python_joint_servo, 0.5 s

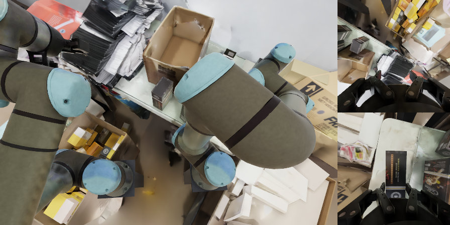R joints 39 -92 129 -128 -91 -28, 353 -442 84, 0 0 -100, 39 92 0, 67. L joints 72 -127 113 -103 -82 -14, 371 271 410, 48 0 -88, 2 100 1, 87. Camera -45 -8 871, 38 -4 -92, -6 -100 2
right.servo_j([0.676, -1.598, 2.245, -2.229, -1.580, -0.491])
right.gripper.move(0.067)
left.servo_j([1.259, -2.216, 1.965, -1.803, -1.426, -0.247])
left.gripper.move(0.087)

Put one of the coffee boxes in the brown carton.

right.servo_j([0.676, -1.598, 2.244, -2.227, -1.580, -0.491])
right.gripper.move(0.059)
